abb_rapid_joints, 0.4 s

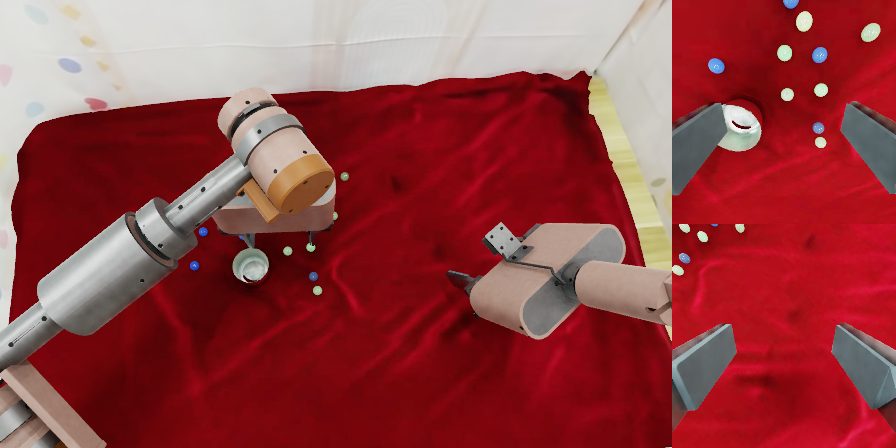R joints 116 -88 -108 -105 19 100 -11, 433 -142 113, 40 30 -87, 61 -80 1, 67. L joints -126 -98 144 -78 -24 105 -57, 493 114 71, 0 -1 -100, 0 -100 1, 78. Camera 258 61 695, 37 -4 -93, -4 -100 2
T_ROB_R: MoveAbsJ [116.3,-87.6,-108.0,-105.0,19.3,99.6,-11.3], vmax, fine, tool0;
T_ROB_R: g_MoveTo 66.9;
T_ROB_L: MoveAbsJ [-125.5,-98.1,143.7,-78.1,-24.4,104.9,-57.1], vmax, fine, tool0;
T_ROB_L: g_MoveTo 77.9;

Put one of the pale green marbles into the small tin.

T_ROB_R: g_MoveTo 67.7;
T_ROB_L: MoveAbsJ [-125.6,-98.2,144.0,-77.9,-24.5,104.8,-57.3], vmax, fine, tool0;
T_ROB_L: g_MoveTo 71.7;
